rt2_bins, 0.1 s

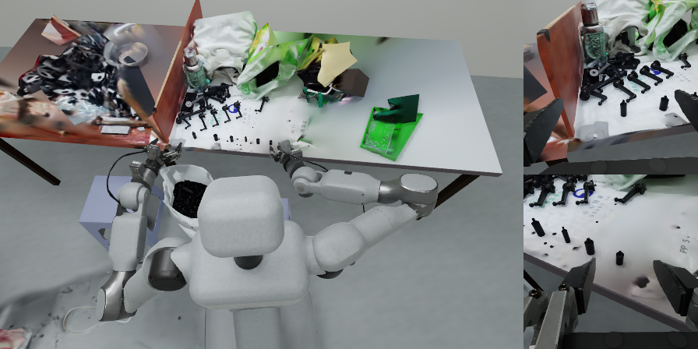R 542 -124 97, 84 23 -49, 27 -96 0, 59. L 543 322 176, 93 -27 -24, -27 -96 0, 100. Camera -166 -37 1136, 48 -1 -88, -5 -100 -2

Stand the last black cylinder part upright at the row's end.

1 128 128 128 128 128 128 105 128 128 128 128 128 128 0
